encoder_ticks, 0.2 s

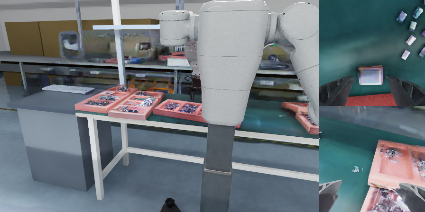R joints -111 -67 138 -113 -3 38 69, 356 -418 166, 74 28 -61, 36 -93 0, 79. L joints 171 86 -105 -55 -158 42 1, 518 165 25, 3 -1 -100, -23 -97 0, 46. Camera -859 0 464, 91 28 -32, 29 -96 0
782,1291,3616,765,2017,2481,2835,79,3997,3028,853,1420,249,2526,2065,46

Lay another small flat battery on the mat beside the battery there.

782,1291,3616,765,2017,2481,2835,79,3966,3023,852,1391,244,2530,2071,38
